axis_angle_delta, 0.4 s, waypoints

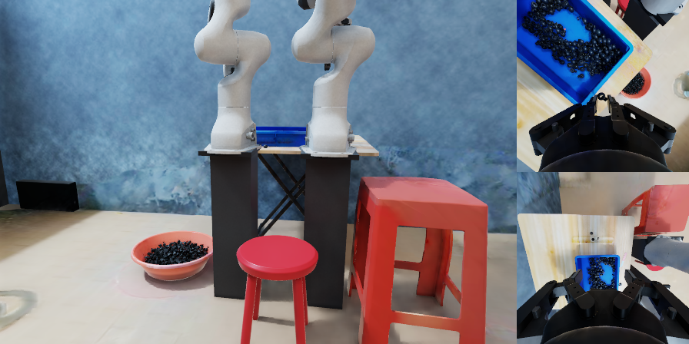R 324 -155 844, -3 0 -100, -100 -1 3, 85. L 390 247 663, -17 -11 -98, -68 73 3, 20. Camera -1143 -119 712, 96 17 -21, 17 -99 0

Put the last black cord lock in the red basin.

left position: -5.4 16.4 -3.0; rotation: -0.17 0.10 0.98 10.4; gripper: 0.0
